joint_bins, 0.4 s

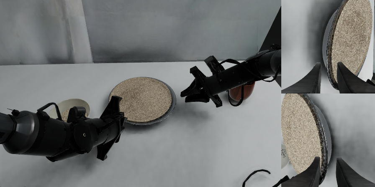R joints -3 131 -86 61 59 -29, 458 -154 62, 17 75 -64, -15 -62 -77, 21. L joints -44 107 -44 -50 -21 -53, 347 53 64, 71 -30 -64, 58 -27 77, 20. Camera 12 -18 494, 73 2 -69, 1 -100 -2

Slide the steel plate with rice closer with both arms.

131 133 122 125 129 132 52 132 134 122 136 134 124 52
